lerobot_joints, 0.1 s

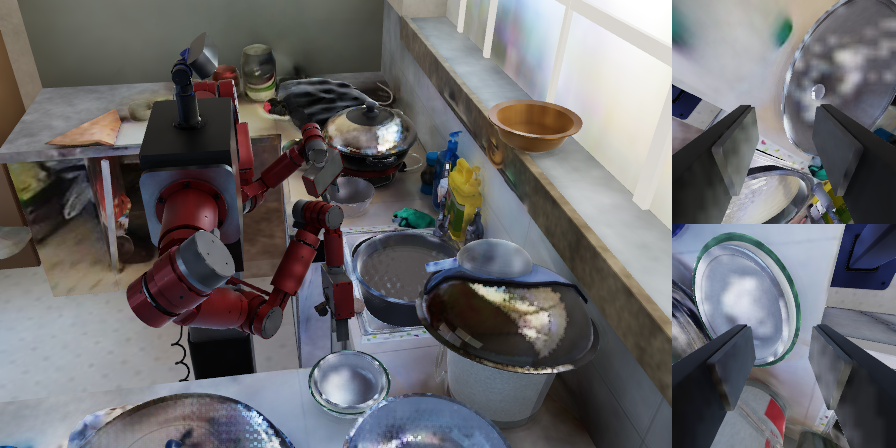R joints 128 -123 52 80 -19 -141 30, 302 -247 140, 2 -34 -94, -8 94 -34, 40. L joints -94 -111 112 -123 42 119 -132, 367 426 101, 24 24 -94, 67 66 34, 40. Camera 153 -1248 1134, 11 82 -56, 99 -14 0
{"right_j1.pos": 127.8, "right_j2.pos": -122.9, "right_j3.pos": 52.0, "right_j4.pos": 80.0, "right_j5.pos": -18.9, "right_j6.pos": -140.7, "right_j7.pos": 30.1, "right_grip.pos": 52, "left_j1.pos": -94.3, "left_j2.pos": -110.9, "left_j3.pos": 112.2, "left_j4.pos": -123.0, "left_j5.pos": 42.2, "left_j6.pos": 119.3, "left_j7.pos": -132.0, "left_grip.pos": 51}

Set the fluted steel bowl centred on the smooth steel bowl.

{"right_j1.pos": 127.8, "right_j2.pos": -122.9, "right_j3.pos": 52.0, "right_j4.pos": 80.0, "right_j5.pos": -18.9, "right_j6.pos": -140.7, "right_j7.pos": 30.1, "right_grip.pos": 51, "left_j1.pos": -94.1, "left_j2.pos": -111.1, "left_j3.pos": 111.8, "left_j4.pos": -123.3, "left_j5.pos": 42.2, "left_j6.pos": 119.1, "left_j7.pos": -131.8, "left_grip.pos": 51}
